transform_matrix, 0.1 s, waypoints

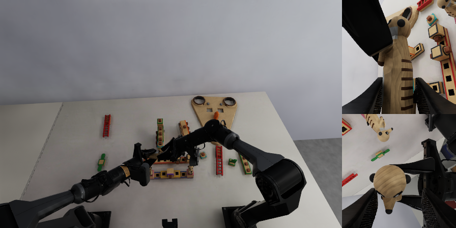R 221 4 227, -8 84 -53, -83 23 50, 49. L 225 49 199, 60 -69 -41, -53 4 -84, 35. Camera -96 -35 887, 62 0 -79, -3 -100 -3
right matrix: -0.546 -0.833 -0.085 0.221 -0.483 0.230 0.845 0.004 -0.685 0.503 -0.528 0.227; gripper: 0.049
left matrix: -0.599 -0.534 0.597 0.225 -0.721 0.036 -0.692 0.049 0.348 -0.844 -0.407 0.199; gripper: 0.035

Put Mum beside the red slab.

right matrix: -0.565 -0.821 -0.075 0.224 -0.473 0.249 0.845 0.015 -0.676 0.513 -0.529 0.213
left matrix: -0.594 -0.536 0.600 0.228 -0.721 0.024 -0.693 0.045 0.357 -0.844 -0.400 0.199; gripper: 0.000
